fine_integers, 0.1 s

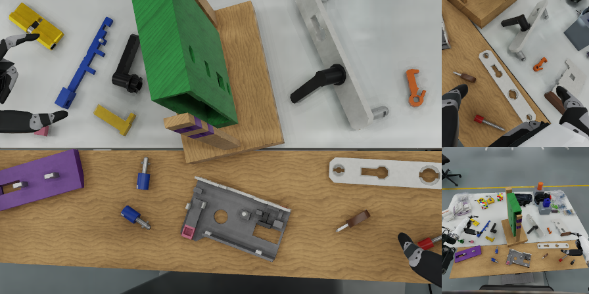R 323 -278 175, 51 44 -74, 81 -54 24, 105, tips -1 73 202, -3 198 213, -13 120 143, -34 125 144, -52 130 146. L 439 264 146, 44 -70 -56, 89 38 24, 105, tips 9 71 204, 11 196 213, 20 119 144, 41 125 145, 59 131 146. Camera 317 -162 859, 6 22 -97, 12 -97 -21
32259,-27810,17473,-24182,-14457,-10840,10500,-81,7272,20167,-349,19803,21277,-1275,12024,14343,-3382,12454,14440,-5192,13038,14623,43944,26422,14570,13271,17431,-4054,10500,900,7136,20399,1126,19649,21329,2019,11931,14379,4057,12540,14493,5854,13073,14564

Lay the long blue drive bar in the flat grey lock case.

31926,-26696,16692,-23938,-14683,-10330,6500,-163,8481,20458,-392,18525,21445,-1275,12024,14343,-3382,12454,14440,-5192,13038,14623,43922,26591,14287,13724,17493,-4003,6459,977,8414,20685,1197,18411,21491,2019,11931,14379,4057,12540,14493,5854,13073,14564
